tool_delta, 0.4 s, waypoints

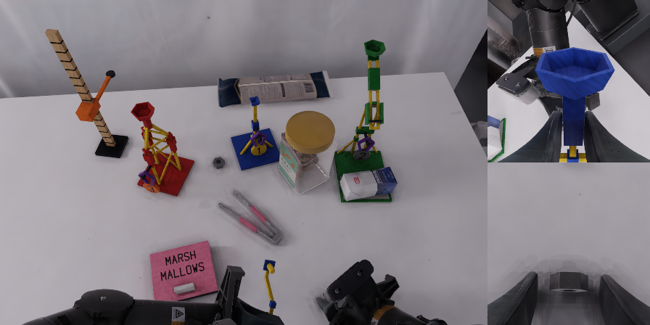R 130 693 197, -38 75 54, 82 0 58, 45. L 14 555 111, 91 41 3, -25 60 -76, 13. Camera 707, -3 82 58, 100 4 0

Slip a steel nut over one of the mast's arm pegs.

R501499500500500500487 L500500500500500500498
